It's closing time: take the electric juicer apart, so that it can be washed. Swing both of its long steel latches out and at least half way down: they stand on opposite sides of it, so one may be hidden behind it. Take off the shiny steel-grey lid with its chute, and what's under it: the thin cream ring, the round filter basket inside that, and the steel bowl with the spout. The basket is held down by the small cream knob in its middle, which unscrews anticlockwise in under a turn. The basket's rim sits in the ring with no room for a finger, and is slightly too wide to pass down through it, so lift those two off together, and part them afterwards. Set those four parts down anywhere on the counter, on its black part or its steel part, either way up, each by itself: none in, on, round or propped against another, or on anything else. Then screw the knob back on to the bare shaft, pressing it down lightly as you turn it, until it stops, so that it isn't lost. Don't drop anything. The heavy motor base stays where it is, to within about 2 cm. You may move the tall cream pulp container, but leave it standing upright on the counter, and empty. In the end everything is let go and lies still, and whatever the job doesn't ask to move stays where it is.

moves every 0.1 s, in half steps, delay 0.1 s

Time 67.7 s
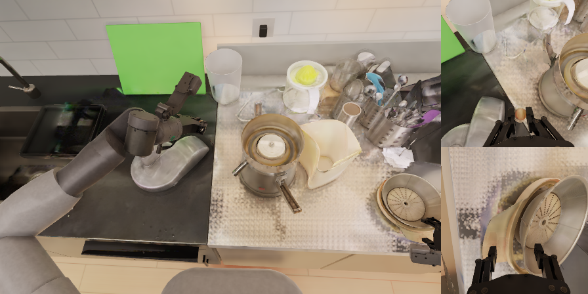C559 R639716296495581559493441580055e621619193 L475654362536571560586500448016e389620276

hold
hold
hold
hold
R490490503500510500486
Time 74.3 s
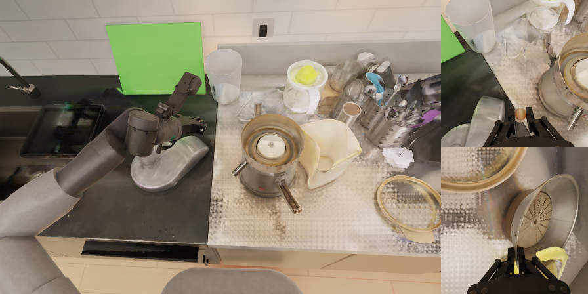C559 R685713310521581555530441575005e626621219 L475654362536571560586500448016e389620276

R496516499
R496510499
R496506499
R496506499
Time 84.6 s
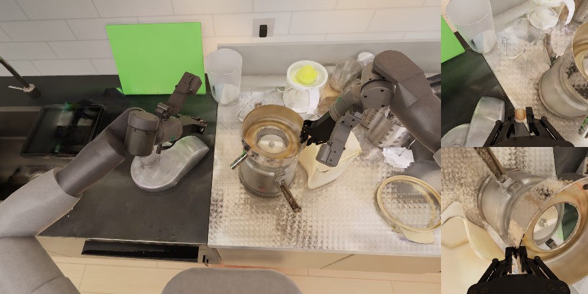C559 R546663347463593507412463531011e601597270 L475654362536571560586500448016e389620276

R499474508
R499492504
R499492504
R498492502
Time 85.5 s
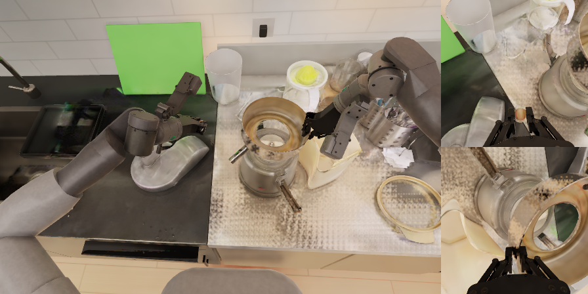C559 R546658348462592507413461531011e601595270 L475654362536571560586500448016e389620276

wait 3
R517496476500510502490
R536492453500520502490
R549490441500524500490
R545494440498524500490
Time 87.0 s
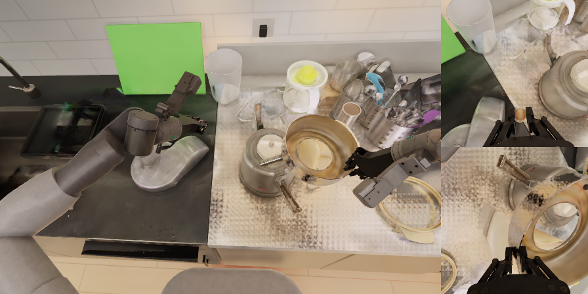C559 R569657319465591523437459566011e624605232 L475654362536571561586500448016e388619276

R539506440498524502490
R524504469504524501490
R509498491508514499490e503534473
R497498496
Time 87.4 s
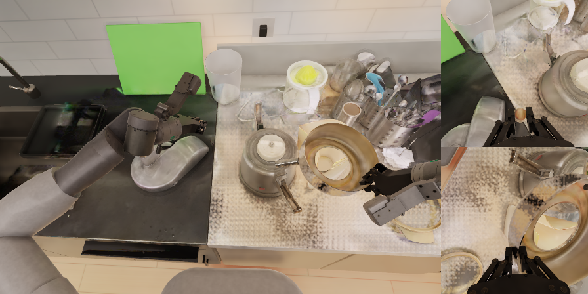C559 R575658311468590530449457575011e626616220 L475654362536571560586500448016e388618276

Le500490498
Le500490498
hold
R502502498
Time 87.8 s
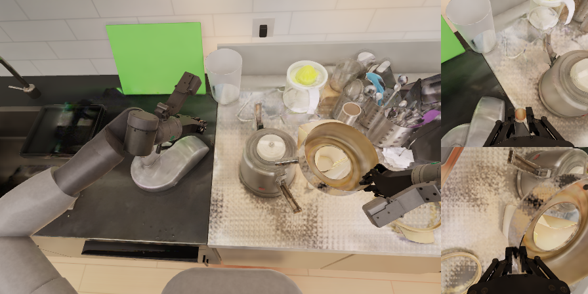C559 R575658310468590531449456574011e626618220 L475654362537571560586500448016e388617275

hold
hold
hold
hold
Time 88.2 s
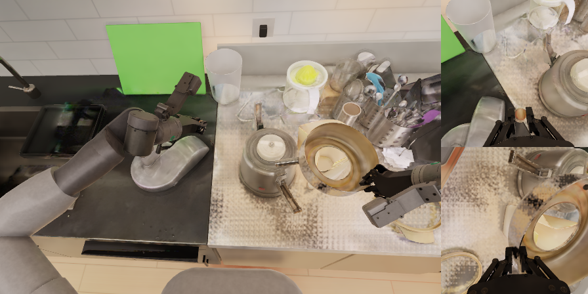C559 R575658310468590531449457574011e626618220 L475654362536571560586500448016e388617275

hold
hold
hold
hold
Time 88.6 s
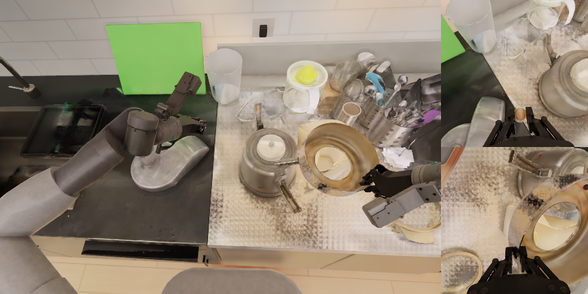C559 R575658310469590531449457574011e626618220 L475654362536571560586500448016e388617275

hold
hold
hold
R498502500e500502500
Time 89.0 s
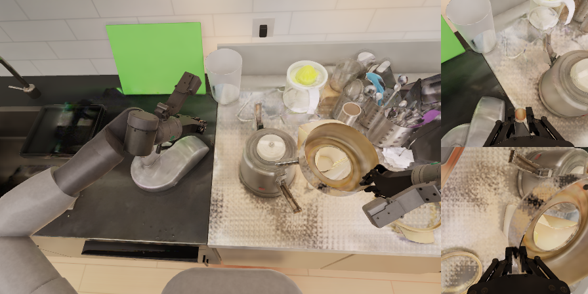C559 R575658310469590531449457574011e626618220 L475654362536571560586500448016e388617275

R494506499499500504490e500508498
R487510496499500508490e501518494
R483514492502500512490e501528490
R483516490502500514490e500534484
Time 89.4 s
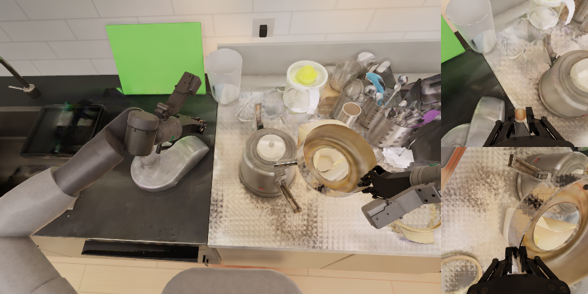C559 R574659310466589530450456575011e626619219 L475654362536571560586500448016e388617275

R484520488500502514490e497532478
R488522483500504514490e496532470
R495522480502506514490e495534460
R505522477502510514490e492530451
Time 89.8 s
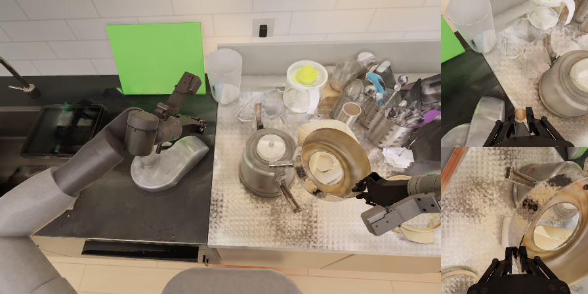C559 R570662307458585532456450574011e626626214 L475654362536571560586500448016e388617275

R515522474500512512490e489522443
R526522468499514508490e486512439
R534520465499516504490e483502434
R540518465498518500490e481492432
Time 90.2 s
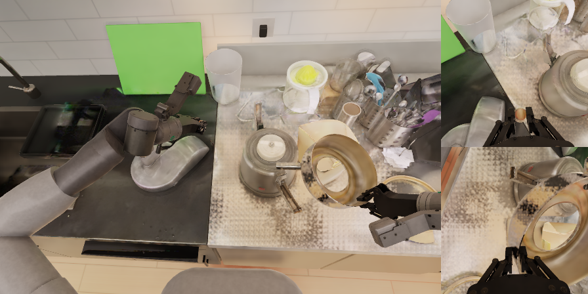C559 R574665302455581537466446577011e623630203 L475654362536571560586500448016e388617275

R544518464497518496490e479480434
R545514462497516494490e480472438
R545512462497514490490e479466444
R542508464496512488490e480464454
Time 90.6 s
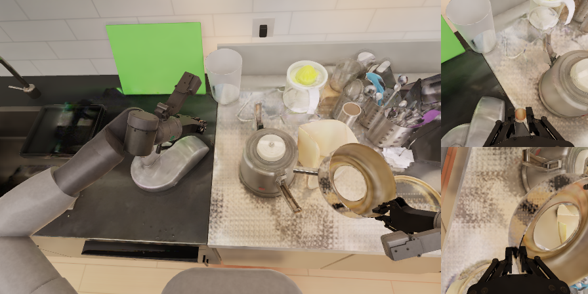C559 R583668295462583542474447581011e620626191 L475654362536571560586500448016e388617275

R536506469496508488490e483462464
R529504474497506490490e486466472
R522504481495506493490e489474481
R513502488497504496490e492484489
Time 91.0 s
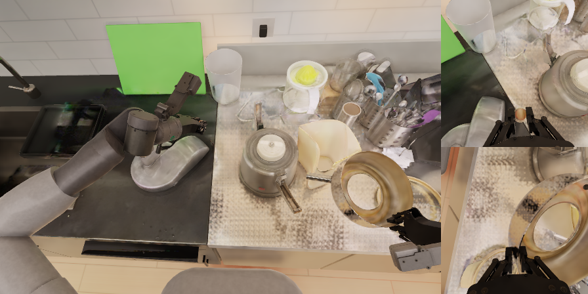C559 R590668290471586542475451583011e616620184 L475654362536571560586500448016e388617275

R505502495e497492494
hold
hold
hold
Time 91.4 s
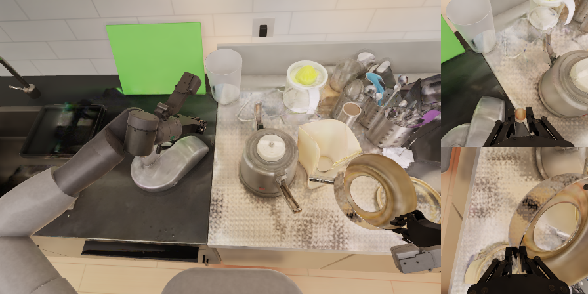C559 R591669289472587542475452584011e616618183 L475654362536571560586500448016e389617276

hold
R500528498496500499490 L530502496500496500490
R500556498494500497490 L559502492500492500490
R497570496490500497490 L579504488500496502490
R496570497492500499490 L575502490500494502490
R497570496492500499490 L573502490500492500490
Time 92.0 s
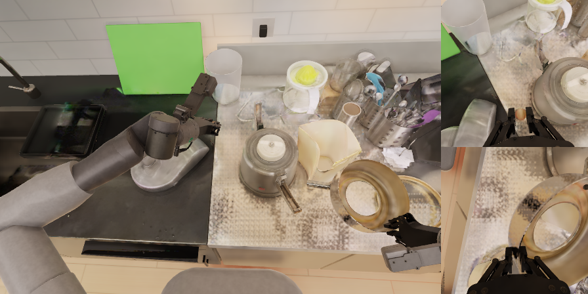C559 R591679289474588539474455585011e617617185 L485655360533571562588500453016e395616282

R499570494492500499490e509484519 L573502490500494500490e558512543
R499570496e509484519 L573502490500494502490e562514540
R499572494 L577506488500494500490
R499572492 L575506488500494500490
